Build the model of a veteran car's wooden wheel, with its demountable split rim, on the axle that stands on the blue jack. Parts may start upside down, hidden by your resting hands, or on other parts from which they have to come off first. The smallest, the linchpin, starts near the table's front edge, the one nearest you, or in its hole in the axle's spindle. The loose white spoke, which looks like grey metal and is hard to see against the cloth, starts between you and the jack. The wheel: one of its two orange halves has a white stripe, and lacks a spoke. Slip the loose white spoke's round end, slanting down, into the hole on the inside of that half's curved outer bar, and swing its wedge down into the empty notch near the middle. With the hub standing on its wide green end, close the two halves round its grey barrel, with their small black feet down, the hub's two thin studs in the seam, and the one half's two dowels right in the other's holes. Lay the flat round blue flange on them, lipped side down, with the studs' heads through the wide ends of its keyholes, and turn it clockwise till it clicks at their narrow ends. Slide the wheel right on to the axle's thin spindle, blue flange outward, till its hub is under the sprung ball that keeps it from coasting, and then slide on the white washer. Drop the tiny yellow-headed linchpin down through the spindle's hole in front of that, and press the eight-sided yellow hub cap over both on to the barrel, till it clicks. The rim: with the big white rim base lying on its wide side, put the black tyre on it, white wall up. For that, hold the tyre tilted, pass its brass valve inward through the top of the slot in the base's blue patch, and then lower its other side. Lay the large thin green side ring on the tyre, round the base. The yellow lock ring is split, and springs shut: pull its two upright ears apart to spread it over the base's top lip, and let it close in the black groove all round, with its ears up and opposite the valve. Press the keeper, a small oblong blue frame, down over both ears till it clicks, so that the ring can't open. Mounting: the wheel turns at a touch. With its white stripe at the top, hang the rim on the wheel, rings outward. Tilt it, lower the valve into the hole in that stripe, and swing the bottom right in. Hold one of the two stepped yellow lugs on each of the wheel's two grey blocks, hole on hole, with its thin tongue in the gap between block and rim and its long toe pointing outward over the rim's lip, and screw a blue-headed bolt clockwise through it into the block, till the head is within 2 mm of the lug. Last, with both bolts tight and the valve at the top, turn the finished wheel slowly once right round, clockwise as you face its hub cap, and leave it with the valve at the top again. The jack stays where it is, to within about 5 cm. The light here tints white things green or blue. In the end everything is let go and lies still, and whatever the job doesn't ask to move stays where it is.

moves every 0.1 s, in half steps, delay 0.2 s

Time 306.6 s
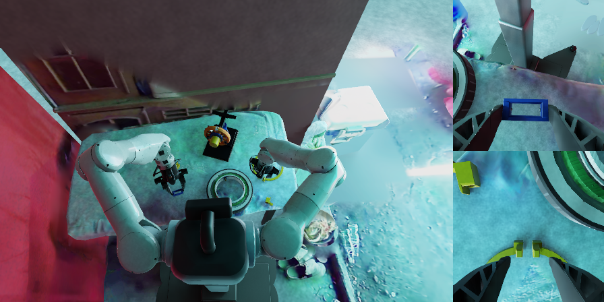C560 R548819401500600500411500546047e583703353 L444796368516589458407500464047e406680346

R501520497
R502516499e502516499
R500512500e504514499
R497510499
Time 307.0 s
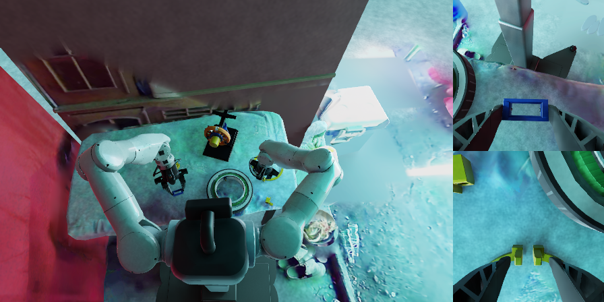C560 R548823401500600500411500546047e582705354 L444796368516589458407500464047e406680346

R499510498
R497512499
R497512499
R498506501
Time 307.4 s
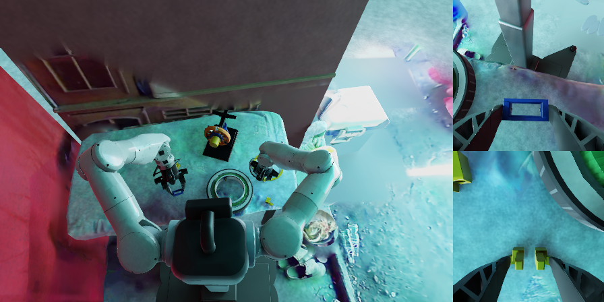C560 R548825401500600500411500546047e582707354 L444796368516589458407500464047e406680346

hold
R498500501500500500471
R497500499500500500471
R497500499500500500484
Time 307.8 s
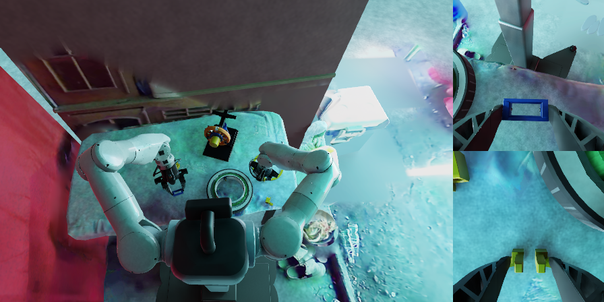C560 R548826401500600500411500546047e582708355 L444796368516589458407500464047e406680346

R497500499501500502487
R497500499500500500487
R497500499500500500487
hold
hold
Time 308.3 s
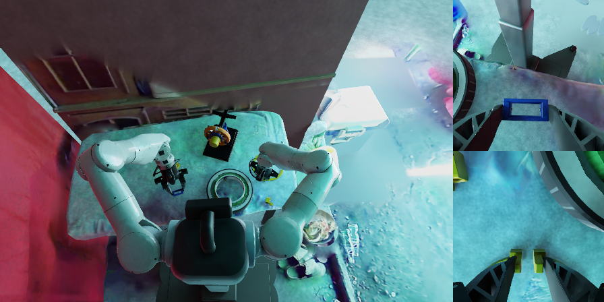C560 R548826401500600500411500546032e582708355 L444796368516589458407500464047e406680346

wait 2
R500472500
R500444500
R489426493503484501490
R478424483501470502490
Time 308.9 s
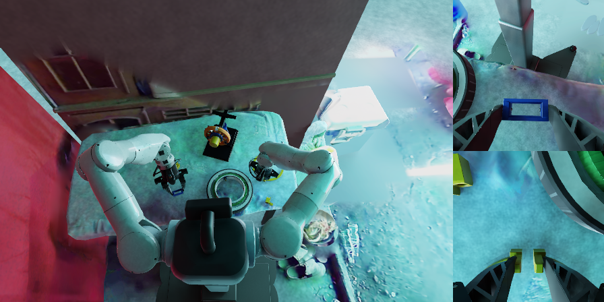C560 R548825400500600499411501546032e582707354 L444796368516589458407500464047e406680346

R462436463500466500490
R452446452502466499490e518480480
R447462445500470500490e516492485
R447474451501474502490
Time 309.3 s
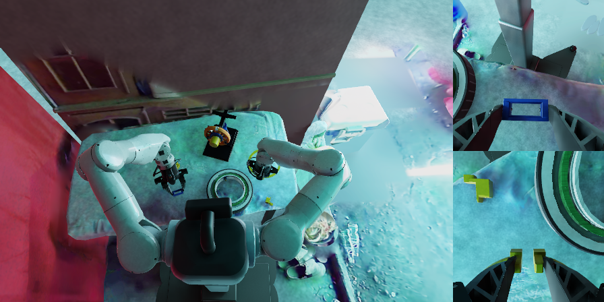C560 R544811397500600500405500531032e587699350 L444796368516589458407500464047e406680346

R459482460501480502490
R461486459500482500490
R455488455502480499490
R459490460502480499490
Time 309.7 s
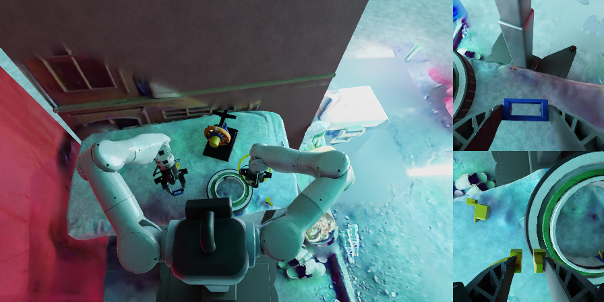C560 R533805385500600499401500511032e588697348 L444796368516589458407500464047e406680346

R461492459500480500490
R455494455500478500490
R458496458500480500490
R465500464500480500490e488512513
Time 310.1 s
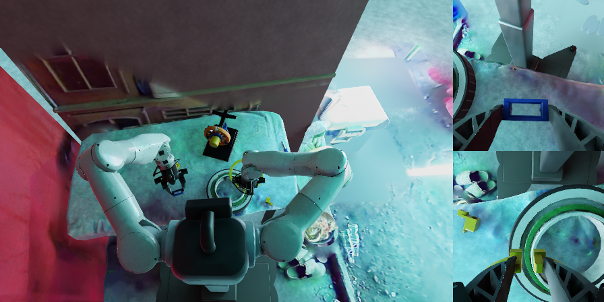C560 R524803375500600500400500497032e586696350 L444796368516589458407500464047e406680346

R471504468502482499490e490514512
R472504470500484500490
R478502476500486500490
R483502483500488500490
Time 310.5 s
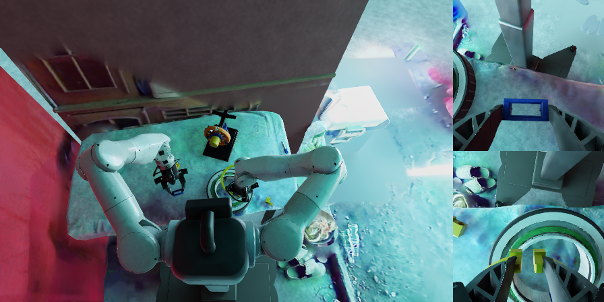C560 R517803368500600500401500484032e583697353 L444796368516589458407500464047e406680346

R489502489500494500490
R491504493500492500490
R492506495500488500490
R493506492500488500490
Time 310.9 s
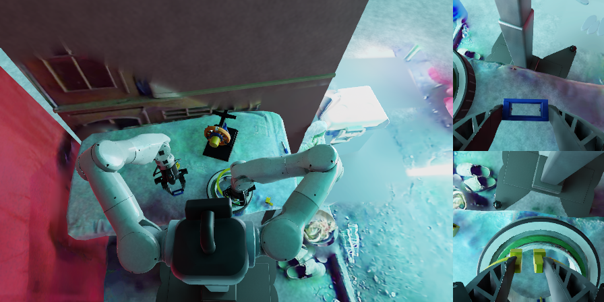C560 R514804365500600500403500477032e581697354 L444796368516589458407500464047e406680346

R493506492500488500490
R492506490500488500490
R494506489500488500490
R495506491500490500490
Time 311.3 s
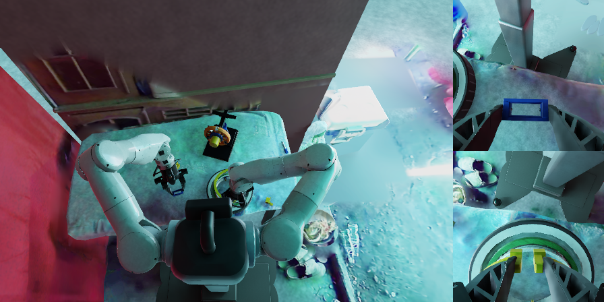C560 R513805363500600500405500469032e579698356 L444796368516589458407500464047e406680346

R499504496
hold
hold
hold
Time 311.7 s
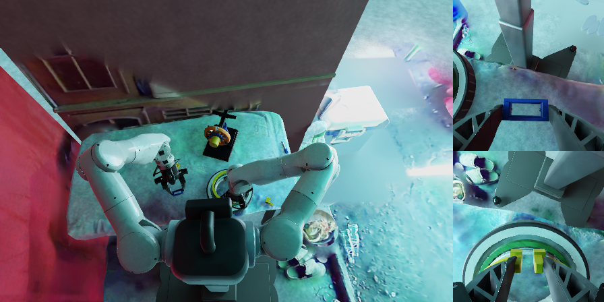C560 R512805362500600500407500464032e578698356 L444796368516589458407500464047e406680346

R500506500
R500510500
R502512499
R503512501499502498490
R501512504
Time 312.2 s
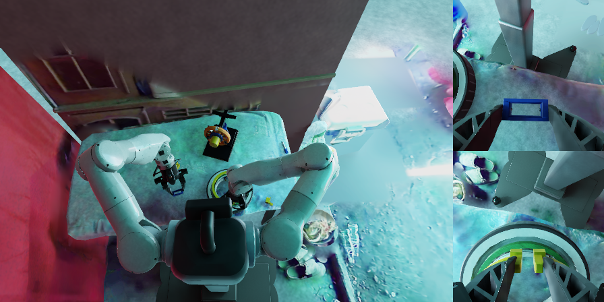C560 R512807362500600500407500464032e578699357 L444796368516589458407500464047e406680346

R501508504
R501508502
R501510502
R501512504
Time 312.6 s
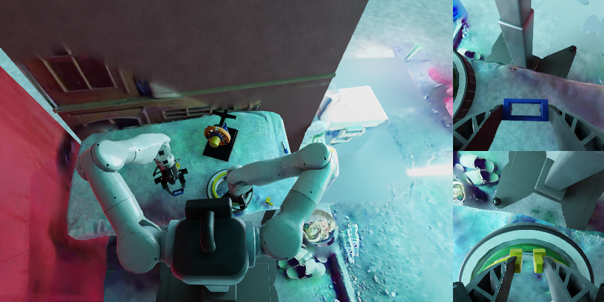C560 R512808362500600499407500464032e577700357 L444796368516589458407500464047e406680346

R501512504
R501512502
R501514502
R501510502
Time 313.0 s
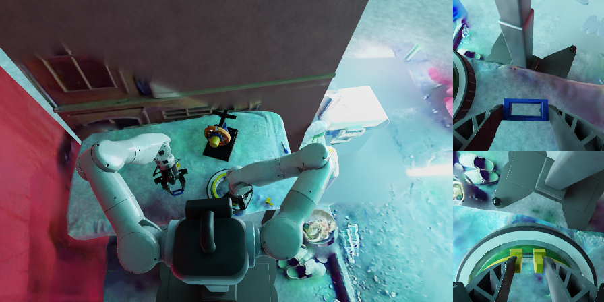C560 R512811362500600500407500464032e577701358 L444796368516589458407500464047e406680346

R501504502
hold
hold
hold
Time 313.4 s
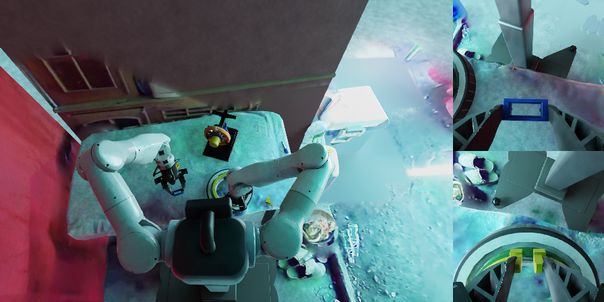C560 R512812362500600499407500464032e576702358 L444796368516589458407500464047e406680346

R501500502500502500514
R501500502500502500508
hold
hold
hold
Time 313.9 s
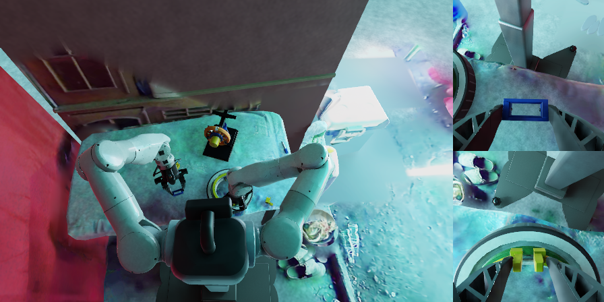C560 R512812362500600500406500465040e576702358 L444796368516589458407500464047e406680346

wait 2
R500490500
R500480500
R498474501
R498472501
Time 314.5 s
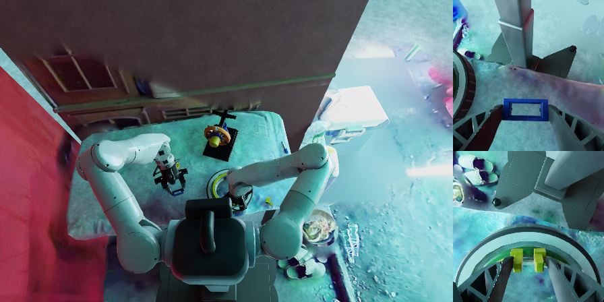C560 R512811362500600499406500466039e577701358 L444796368516589458407500464047e406680346

R500482500500498500461
R501492502501498502461
R500498500500500500477
hold
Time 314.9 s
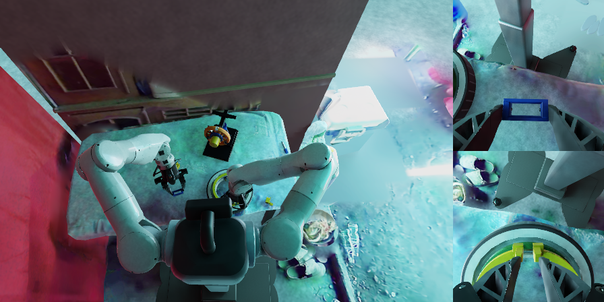C560 R512807362500600499406500465014e578699357 L444796368516589458407500464047e406680346

hold
hold
hold
hold
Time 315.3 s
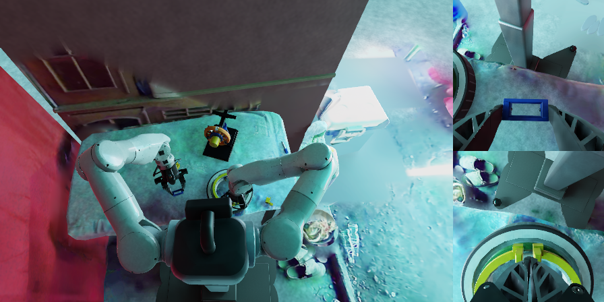C560 R512807362500600499406500465000e578699357 L444796368516589458407500464047e406680346

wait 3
R500508500
R499516498
R500520496
R502520495
R503514497
R503512497500500500514
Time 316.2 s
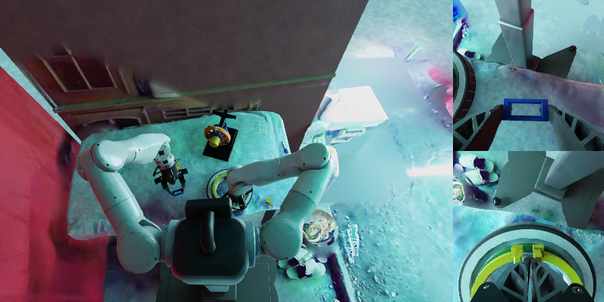C560 R512809362500600500406500465000e577700357 L444796368516589458407500464047e406680346

R500512496500500500506
R500510496
R501506497498500501504
R503504497498500501508
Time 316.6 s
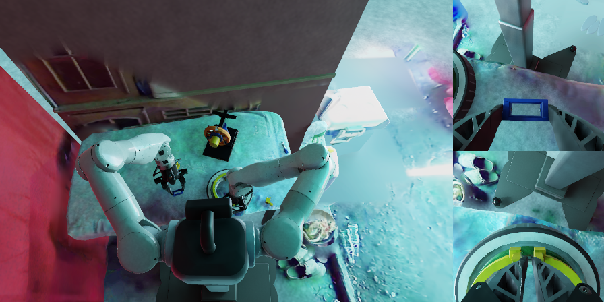C560 R512811362500600500406500465005e577702358 L444796368516589458407500464047e406680346

R503504497500500500513
R502502495500500500510
R502502493498500501513
R502502495498500501509
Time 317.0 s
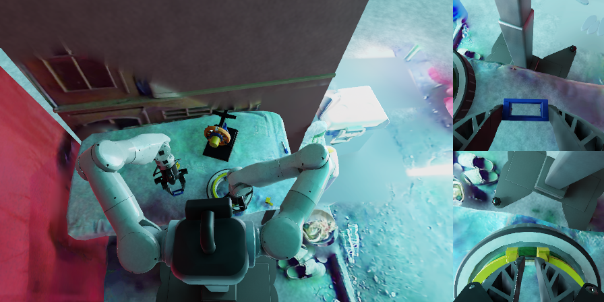C560 R512812362500600500406500465016e577702358 L444796368516589458407500464047e406680346

R502502495500500500511
R500502496500500500508
R501504497
R501506497
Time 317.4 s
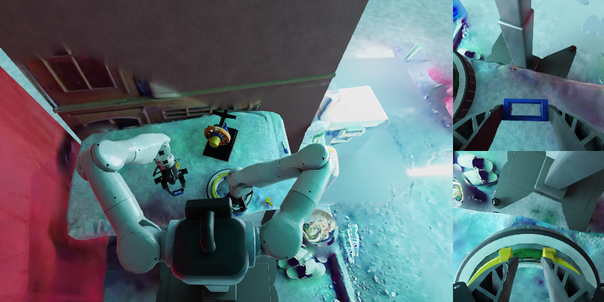C560 R512812361500600500406500465030e577702357 L444796368516589458407500464047e406680346

R502504499
R500504500
R501502502500500500492
R500502500500500500492
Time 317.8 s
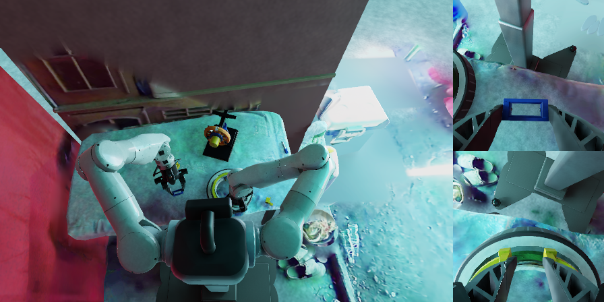C560 R513813361500600499406500465032e577702358 L444796368516589458407500464047e406680346

R498500501500500500488
R498500501500500500492
R499500503500500500489
R499500503500500500492
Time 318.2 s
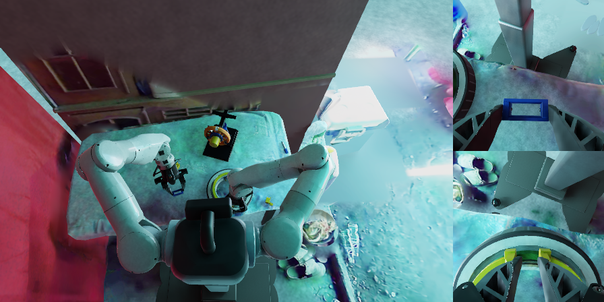C560 R513813361500600500406500465019e577702358 L444796368516589458407500464047e406680346

R498500501500500500487
R498498501500500500491
hold
hold
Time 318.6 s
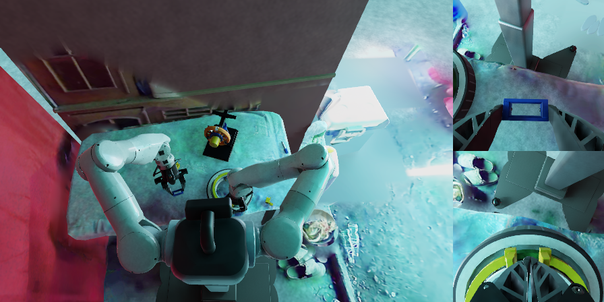C560 R513813361500600500406500465000e577702358 L444796368516589458407500464047e406680346

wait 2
R500490500
R500480500
R500466500500500500514
R500456500500500500509
R499456503501498502520
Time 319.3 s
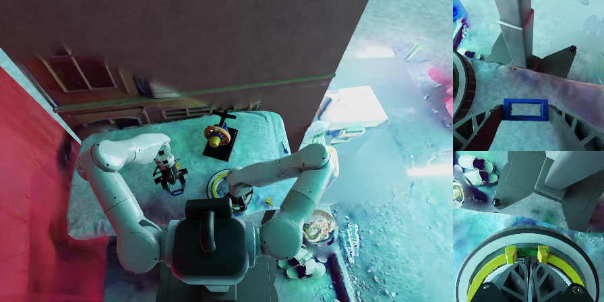C560 R513810361500600499406500466002e577701357 L444796368516589458407500464047e406680346

R499464503501498502514
R501466502502500499524
R500466500502500499517
R498480501500500500509
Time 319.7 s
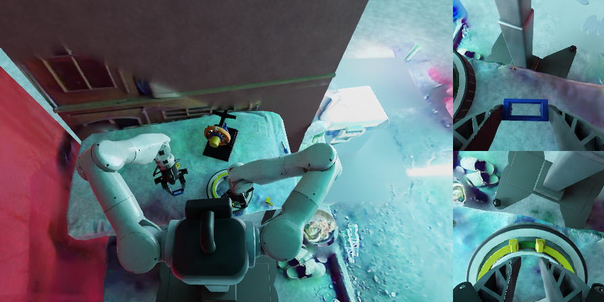C560 R513803361500600499406499465023e579697355 L444796368516589458407500464047e406680346

R500494500e507506497
Re506508498
hold
hold
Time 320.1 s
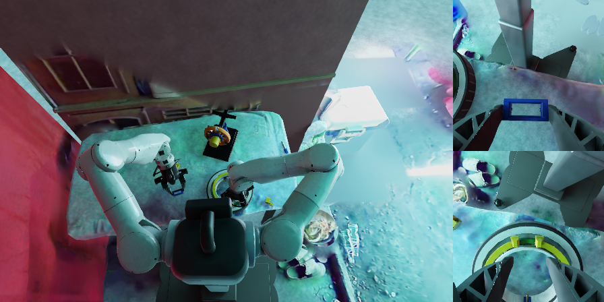C560 R512799361500600499406500465040e581695354 L444796368516589458407500464047e406680346

hold
R500522500500500500482
R502544499500500500482
R502534495500500500490
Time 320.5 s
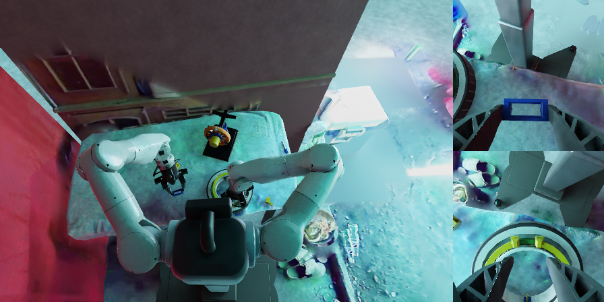C560 R512799362500600499406500465036e581696354 L444796368516589458407500464047e406680346

R502528495500500500485
R501532497500500500486
R505534496497502499494
R504518499
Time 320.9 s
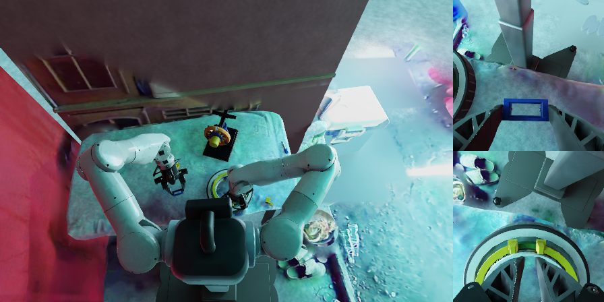C560 R512805362500600500407500464015e580699355 L444796368516589458407500464047e406680346

R502514499
R500518500
R499518498
R500512500
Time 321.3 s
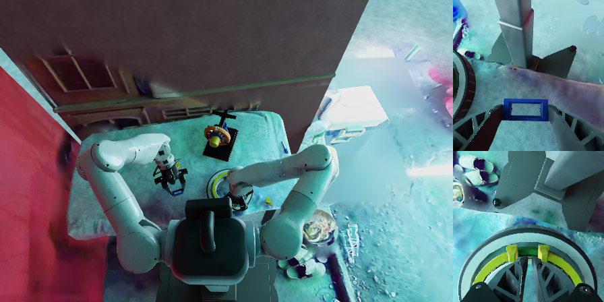C560 R513810361500600499406500465008e578702357 L444796368516589458407500464047e406680346

R500510500e504514499
R502512499e504516499
R502510499
R501504502500500500509
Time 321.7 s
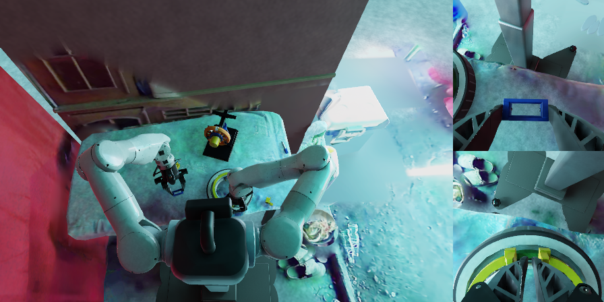C560 R513813361500600499406500465008e578704357 L444796368516589458407500464047e406680346

R500502500500500500509
R500500500500500500505
hold
hold
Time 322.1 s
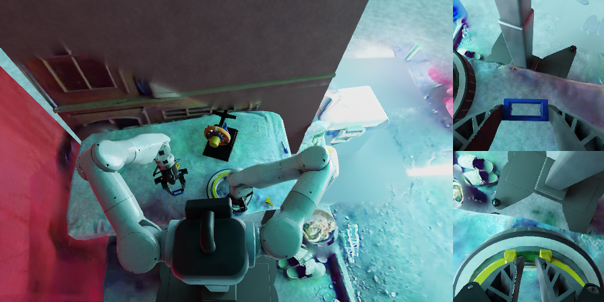C560 R513813361500600499406500465016e578705357 L444796368516589458407500464047e406680346

hold
R500500500500500500508
R500500500500500500508
hold
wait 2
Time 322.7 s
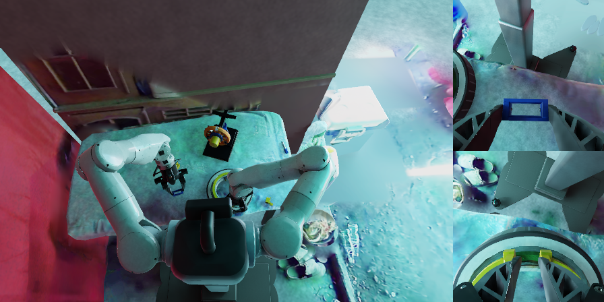C560 R513813361500600499406500465023e578705357 L444796368516589458407500464047e406680346

hold
R500500500500500500508
R500500500500500500508
R500500500500500500505
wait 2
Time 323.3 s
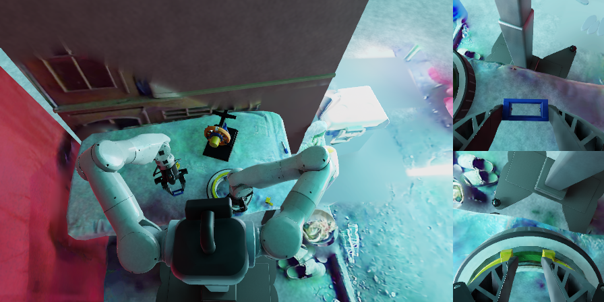C560 R513813361500600499406500465029e578705357 L444796368516589458407500464047e406680346

hold
R500500500500500500507
R498500501500500500507
R499500503
R500500504
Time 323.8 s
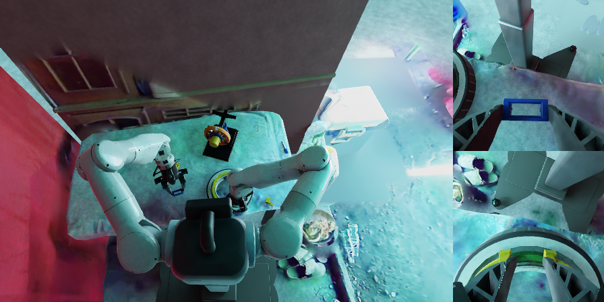C560 R513813361500600499406500465034e578705357 L444796368516589458407500464047e406680346

R498500505
R498500505
hold
hold
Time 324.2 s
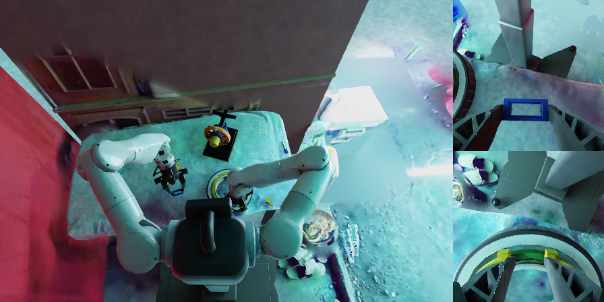C560 R513813362500600499406500465036e578705357 L444796368516589458407500464047e406680346

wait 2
R500500500500500500492
R499500498500500500492
R499498498500500500487
R501498497500500500491
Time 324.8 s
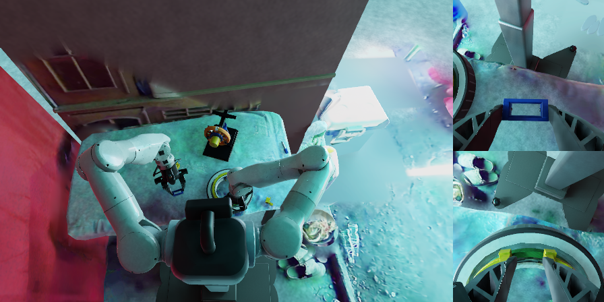C560 R513813362500600499406500465030e578705357 L444796368516589458407500464047e406680346

R501498497500500500487
R501498497500500500491
R502496499500500500486
R502496499500500500491
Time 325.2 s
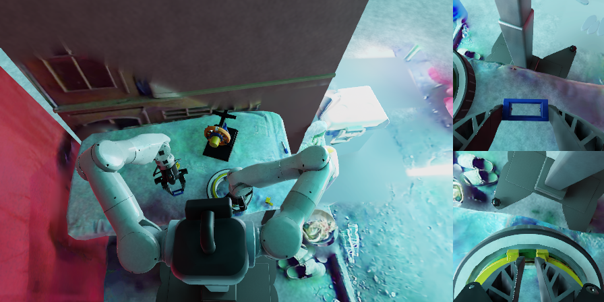C560 R513813362500600499406500465012e578705357 L444796368516589458407500464047e406680346

hold
hold
hold
hold
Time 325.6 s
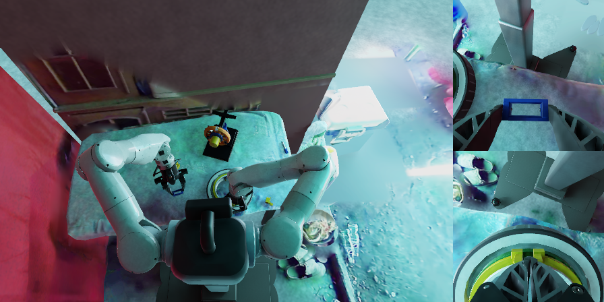C560 R513813362500600499406500465000e578704357 L444796368516589458407500464047e406680346

R500490500
R500480500
R498466501503500501514
R498456501503500501509
R498458501500500500520
R499464503500500500514
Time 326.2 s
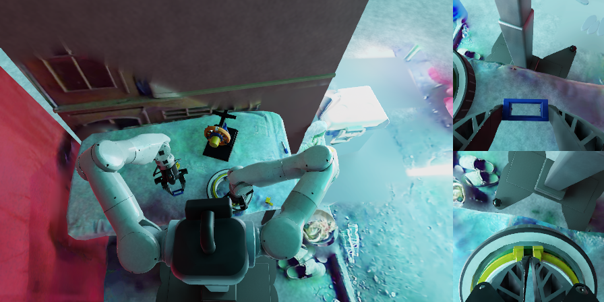C560 R513808361500600499406500465007e579702356 L444796368516589458407500464047e406680346

R500466504503500501524
R499466503503498501517
R498480501500498500509
R497494503
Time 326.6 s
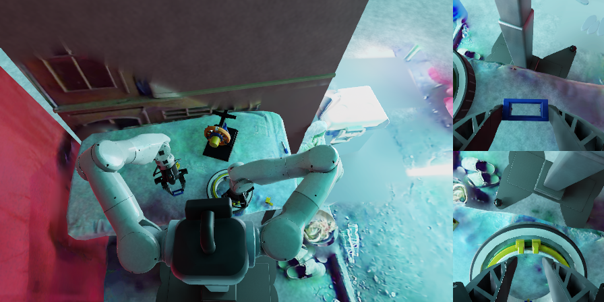C560 R513801361500600499406500465035e581698354 L444796368516589458407500464047e406680346

Re504508499
Re506508498
hold
hold
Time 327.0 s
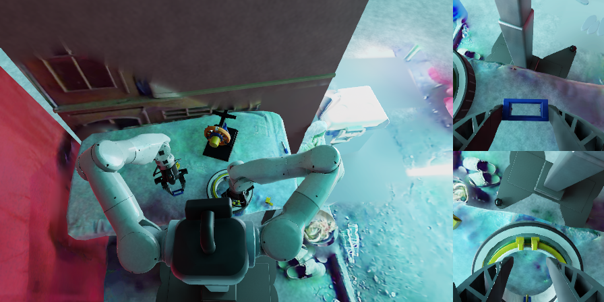C560 R513799361500600499406500465040e582697353 L444796368516589458407500464047e406680346

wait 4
R500500496498502501500e503502497
R499502485493506505500e510502492
R496506472485514512500e517504487
R492508456479520517500e525504480
R489504449474526521500e531506475
